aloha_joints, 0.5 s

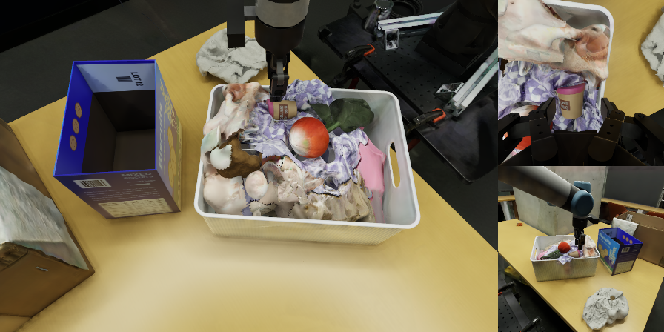R joints -205 -72 97 -114 -91 15, 583 -133 221, -2 -2 -100, -64 -76 3, 56. Camera 893 143 686, -30 -34 -89, -74 67 -1
[-3.582, -1.258, 1.693, -1.993, -1.593, 0.260, 0.66]

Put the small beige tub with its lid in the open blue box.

[-3.565, -1.274, 1.726, -2.024, -1.571, 0.233, 0.66]
